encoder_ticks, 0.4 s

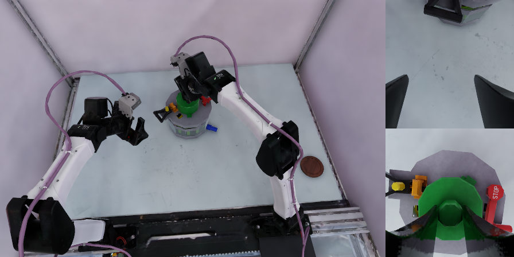R joints 33 121 118 -42 -4 -4, 464 -2 207, 57 44 -70, 61 -79 0, 28. L joints -8 81 61 -27 29 23, 349 188 174, 53 -57 -63, -69 -72 6, 83. Camera -91 5 923, 49 -2 -87, -7 -100 -1
2424,3423,3395,1571,2002,2006,28,1953,2970,2741,1737,2374,2313,83

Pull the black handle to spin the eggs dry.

2419,3443,3398,1581,1973,1993,16,1964,3025,2757,1824,2468,2376,83
